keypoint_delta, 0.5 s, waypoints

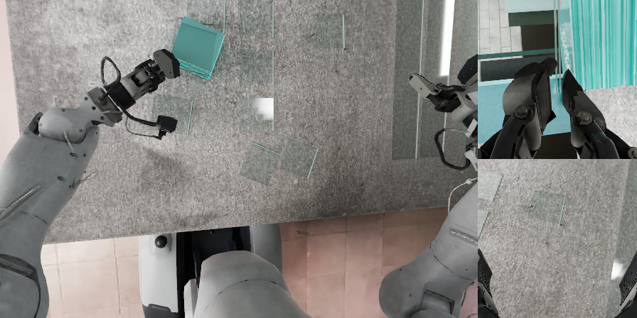R 482 432 120, -21 57 80, 96 -3 28, 121. L -16 608 144, 80 12 58, -10 99 -7, 5. Camera 711, 21 97 -11, 98 -21 0

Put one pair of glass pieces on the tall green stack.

L502499502500493500499502499
